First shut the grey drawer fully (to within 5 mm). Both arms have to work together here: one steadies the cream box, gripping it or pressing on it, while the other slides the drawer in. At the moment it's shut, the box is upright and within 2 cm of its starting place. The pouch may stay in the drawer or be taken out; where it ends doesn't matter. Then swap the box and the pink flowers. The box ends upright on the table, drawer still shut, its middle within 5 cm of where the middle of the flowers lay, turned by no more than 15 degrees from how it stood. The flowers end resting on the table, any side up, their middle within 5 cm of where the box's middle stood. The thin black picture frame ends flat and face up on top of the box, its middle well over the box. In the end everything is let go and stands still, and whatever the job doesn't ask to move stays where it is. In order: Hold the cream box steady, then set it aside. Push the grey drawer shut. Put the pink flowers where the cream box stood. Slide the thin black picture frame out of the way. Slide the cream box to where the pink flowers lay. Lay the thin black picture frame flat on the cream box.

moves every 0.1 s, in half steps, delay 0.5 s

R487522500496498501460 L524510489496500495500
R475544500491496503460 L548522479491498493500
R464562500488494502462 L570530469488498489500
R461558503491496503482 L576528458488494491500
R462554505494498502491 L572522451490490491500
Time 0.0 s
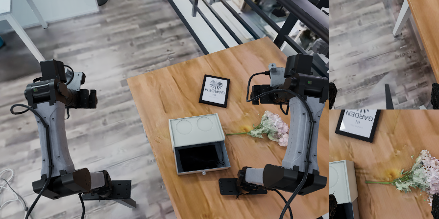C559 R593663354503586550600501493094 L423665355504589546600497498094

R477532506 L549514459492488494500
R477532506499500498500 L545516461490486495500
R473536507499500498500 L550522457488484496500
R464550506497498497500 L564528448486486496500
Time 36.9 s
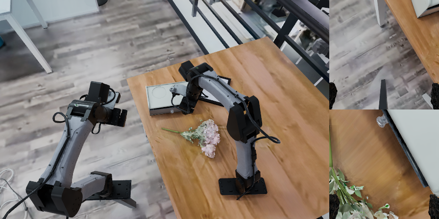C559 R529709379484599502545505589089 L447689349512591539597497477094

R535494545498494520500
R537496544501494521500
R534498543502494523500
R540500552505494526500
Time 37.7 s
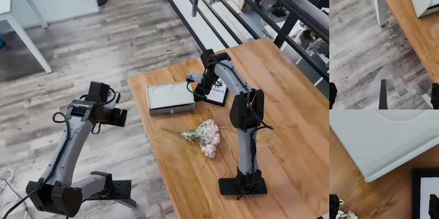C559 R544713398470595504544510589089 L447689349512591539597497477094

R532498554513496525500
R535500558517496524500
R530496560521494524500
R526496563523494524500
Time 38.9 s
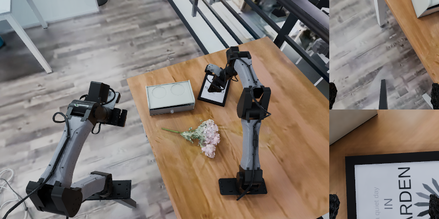C559 R564723419453587514544510589089 L447689349512591539597497477094

R509488531515498514500
R507486527513498512500
R506484523513498512500
R502484518510496511500
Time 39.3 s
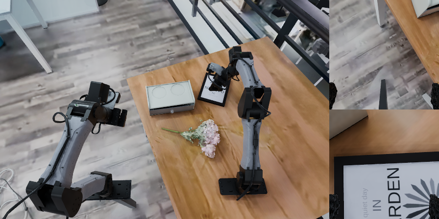C559 R566723422450585517543507590089 L447689349512591539597497477094

R501484515510496509500
R498484513510496509500
R500484513510496509500
R500484513509498507500
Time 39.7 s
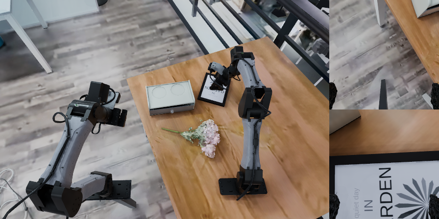C559 R567724424449584520544506590089 L447689349512591539597497477094

R501488510506498506500
R498492507
R497496503
hold
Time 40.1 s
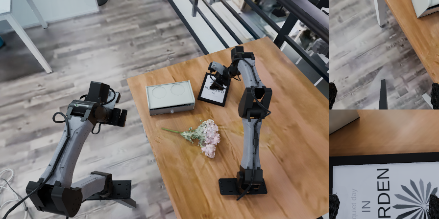C559 R567724425447582520543505590089 L447689349512591539597497477094

R499504498
R499504498
hold
hold
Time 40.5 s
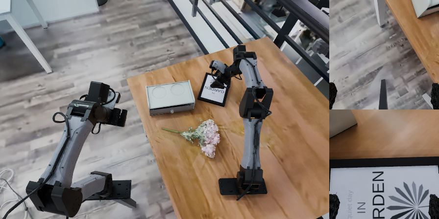C559 R567722427444580523542503591089 L447689349512591539597497477094

hold
hold
R475504509501500504500
R454508519503500509500
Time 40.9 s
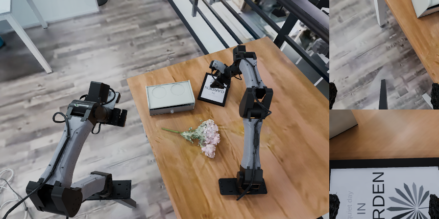C559 R567722427444580523542504591089 L447689349512591539597497477094

R430512531505500515500
R410512538507500519500
R424506531506502517500
R427506532506504517500
R435508533505504515500
R449512529503506514500
R465528521498506507500
